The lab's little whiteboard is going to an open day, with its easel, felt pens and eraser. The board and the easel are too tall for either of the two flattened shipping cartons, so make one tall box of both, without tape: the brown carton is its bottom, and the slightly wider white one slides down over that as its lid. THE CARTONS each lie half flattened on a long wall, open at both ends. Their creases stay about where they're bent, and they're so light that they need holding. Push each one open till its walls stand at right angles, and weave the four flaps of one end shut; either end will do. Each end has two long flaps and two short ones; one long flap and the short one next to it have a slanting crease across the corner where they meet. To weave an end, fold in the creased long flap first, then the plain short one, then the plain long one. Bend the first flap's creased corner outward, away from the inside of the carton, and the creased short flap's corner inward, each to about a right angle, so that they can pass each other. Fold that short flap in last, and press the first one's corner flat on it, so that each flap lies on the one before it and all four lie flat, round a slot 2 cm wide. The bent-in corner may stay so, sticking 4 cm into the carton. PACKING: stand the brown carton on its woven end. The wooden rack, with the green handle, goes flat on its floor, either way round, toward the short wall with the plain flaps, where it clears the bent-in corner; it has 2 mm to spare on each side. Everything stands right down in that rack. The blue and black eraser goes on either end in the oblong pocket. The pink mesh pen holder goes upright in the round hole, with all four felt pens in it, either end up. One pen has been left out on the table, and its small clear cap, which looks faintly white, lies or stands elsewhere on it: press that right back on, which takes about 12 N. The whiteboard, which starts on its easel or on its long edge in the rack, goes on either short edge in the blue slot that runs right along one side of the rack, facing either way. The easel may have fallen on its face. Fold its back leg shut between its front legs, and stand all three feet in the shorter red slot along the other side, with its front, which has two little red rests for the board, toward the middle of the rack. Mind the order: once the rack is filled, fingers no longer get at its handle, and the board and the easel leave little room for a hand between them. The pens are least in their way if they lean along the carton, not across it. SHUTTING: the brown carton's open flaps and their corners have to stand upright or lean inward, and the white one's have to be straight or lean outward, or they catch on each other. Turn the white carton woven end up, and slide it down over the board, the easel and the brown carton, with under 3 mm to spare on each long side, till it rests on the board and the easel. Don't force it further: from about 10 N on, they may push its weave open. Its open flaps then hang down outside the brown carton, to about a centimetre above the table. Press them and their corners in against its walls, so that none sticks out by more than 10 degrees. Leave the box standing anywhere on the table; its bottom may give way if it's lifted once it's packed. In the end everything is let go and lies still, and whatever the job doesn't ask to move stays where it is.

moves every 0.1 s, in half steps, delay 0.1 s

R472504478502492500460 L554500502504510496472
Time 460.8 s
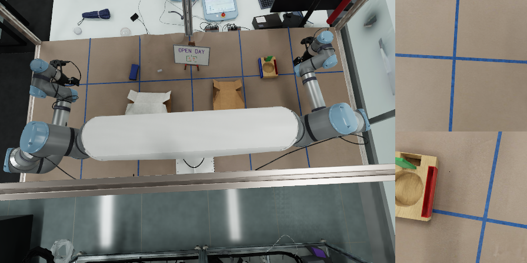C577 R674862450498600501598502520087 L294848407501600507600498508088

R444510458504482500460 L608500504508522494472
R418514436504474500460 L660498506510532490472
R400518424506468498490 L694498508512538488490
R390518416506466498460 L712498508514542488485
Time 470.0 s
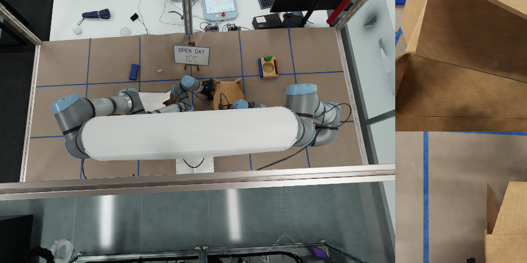C577 R549884371487599511500489599000 L531909414565576500500500400060

R502468576486500500500 L498506498
R502476566488500500500 L498506498
R502482558490500500500 L498506498
R502488542494500500500 L498506498
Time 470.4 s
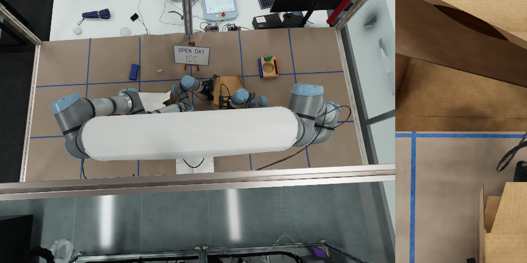C577 R549880380486599505500495600000 L531909414565576500500500400060

R502494528 L498506498
R502496516 L498506498
R502500508 L498506498
R502500504 L498506498
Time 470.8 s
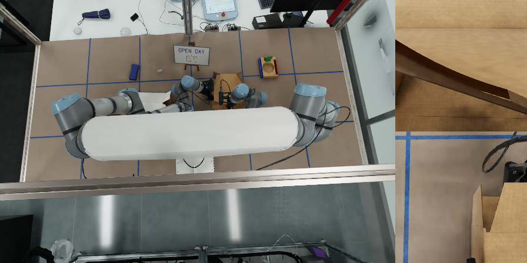C577 R549879383486599504500496600000 L531909414565576500500500400060

L498506498
L498506498
L498506498
L498508498
R502470494 L492478498
R506440490502500502500 L486448498
R520408526508502506500 L474400498500500506500
R536386564514502508500 L462358498500500510500
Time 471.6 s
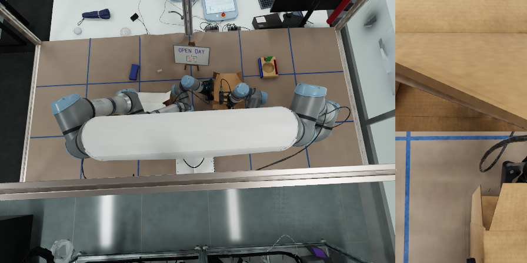C577 R550875383486599504500496600000 L531905414564577500500500400060

R552382606520504510500 L448324498500500516500
R564382636524504512500 L438302494500500522500
R572408660528504514500 L450292492500500526500
R578430676530504516500 L464290490500500530500
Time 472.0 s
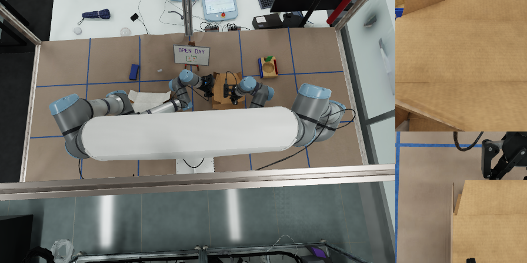C577 R556861396482598513502488599000 L526884414559581500500500400060

R582456686532504516500 L524336492500500528500
R586474692532504516500 L578384492500500526500
R588492694534504516500 L626440496500500522500
R588502696534504516500 L656482498500500518500
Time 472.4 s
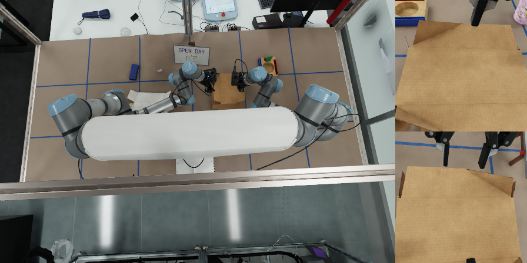C577 R565857419476594526505475597000 L529866413549587500500500400060

R586530690534504516500 L648536498500500514500
R582552686532504516500 L628574498500500510500
R578578678530504516500 L590580498500500506500
R576596670530504514500 L558576498
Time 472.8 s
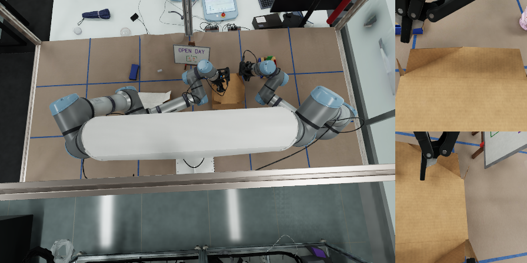C577 R575861441471588538509462592000 L546870413544590499500499400060

R556578626522502512500 L532554498
R538554584516502508500 L516534498
R522530548508500504500 L508520498
R510514524 L504510498
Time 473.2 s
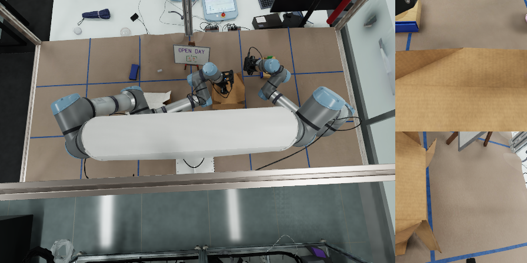C577 R582870456468583546511455589000 L550876413544590499500499400060

R504506512 L504506500
R500502504 L502506498
L500506498
L500504498
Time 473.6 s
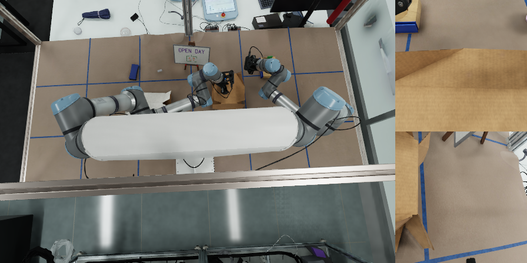C577 R583871457467582547511454588000 L550876413544590500500500400060

L498504498
L498504498
R484522498 L498504498
R470546500 L498504498
R464558492 L498504498
R462562484 L498504498
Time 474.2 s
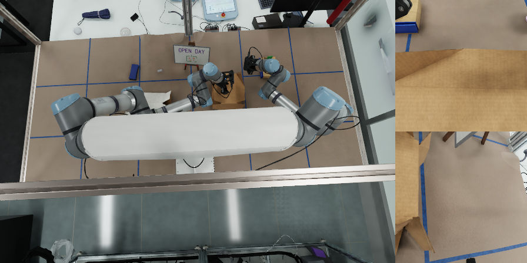C577 R581874457467582547511454588000 L550876413544590500500500400060

R474550472 L498504498
R484536464 L498504498
R492526456 L498504498
R498520452 L498504498
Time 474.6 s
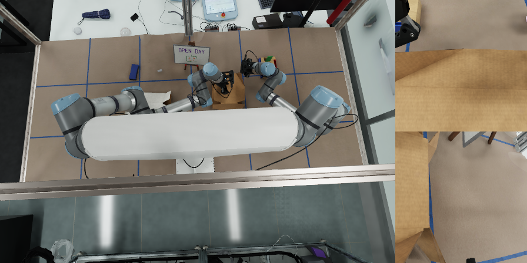C577 R577879454467582547511454588000 L550876413544590500500500400060

R498520452 L498504498
R498520452 L498504498
R500524454 L498504498
R500528454 L498504498
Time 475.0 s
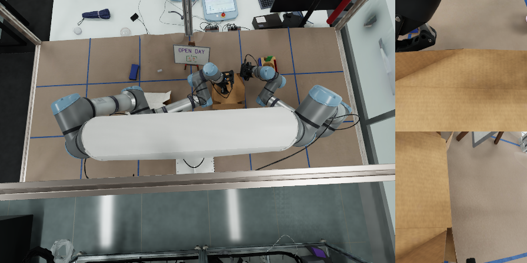C577 R577881449467582547511454588000 L550876413544590500500500400060

R500532456 L498504498
R502534458 L498504498
R502526468 L498504498
R502520478 L498504498
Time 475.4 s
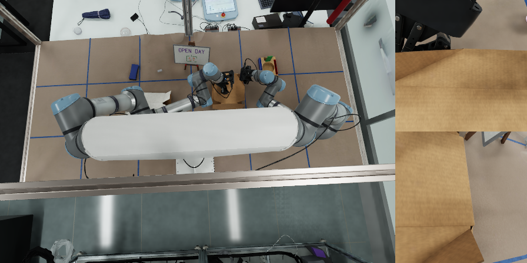C577 R577884444467582547511454588000 L550876413544590500500500400060

R512484470480492512500 L498504498
R520452460460484522500 L498504498
R522424462440478532500 L498504498
R522406470428472538500 L498504498
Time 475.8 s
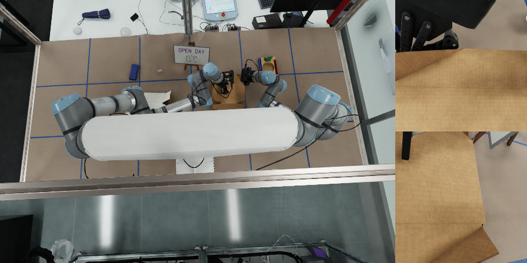C577 R578882440461584537510464593000 L550876413544590500500500400060

R506404480430474536500 L498504498
R494406486434474534500 L498504498
R480424488452482524500 L498504498
R468442488468488516500 L498504498
